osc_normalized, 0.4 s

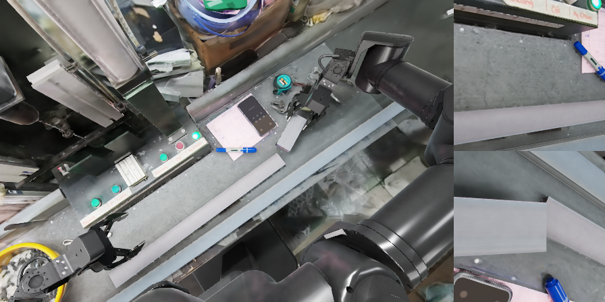R 261 -481 68, -21 45 -87, 91 42 0, 49. L 255 97 159, 1 -62 -78, -100 -2 0, 78. Camera 192 -151 758, 17 -11 -98, -56 -83 0

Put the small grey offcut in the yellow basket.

[-0.005, 0.455, 0.043, 0.034, 0.008, -0.094, 0.39, 0.000, 0.000, 0.000, 0.000, 0.000, 0.000, -0.45]
